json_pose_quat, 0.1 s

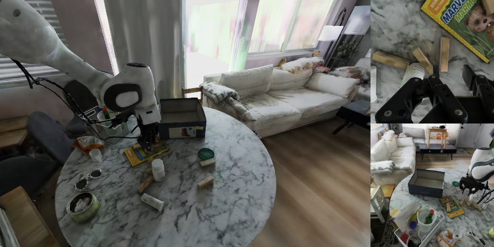R 560 -120 117, -1 0 -100, 95 30 -1, 41. Camera 239 -525 582, 68 47 -57, 57 -82 0
{"arm": {"position": [0.560, -0.120, 0.117], "rotation": [0.003, -0.591, -0.807, 0.002], "gripper": 0.041}}

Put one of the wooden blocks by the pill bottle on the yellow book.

{"arm": {"position": [0.561, -0.119, 0.115], "rotation": [0.004, -0.591, -0.807, 0.002]}}
